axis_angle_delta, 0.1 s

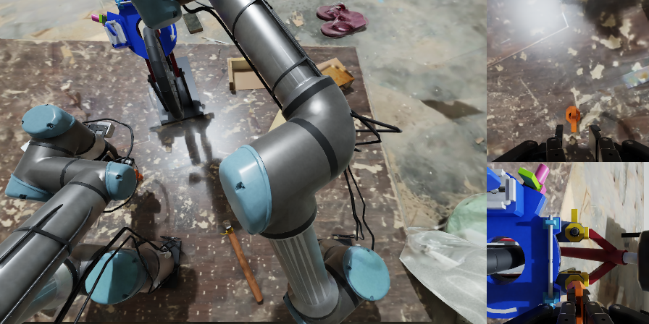R 744 266 444, 70 22 -68, 65 20 74, 9. L 311 405 111, 0 0 -100, -13 -99 0, 33. Camera 82 12 780, 36 -3 -93, -1 -100 2

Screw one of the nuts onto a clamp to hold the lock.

right position: 0.3 0.1 -0.2; rotation: -0.03 -1.00 -0.07 0.2; gripper: 0.0
left position: 0.0 0.0 0.0; rotation: 0.40 -0.15 0.90 0.1; gripper: 3.4
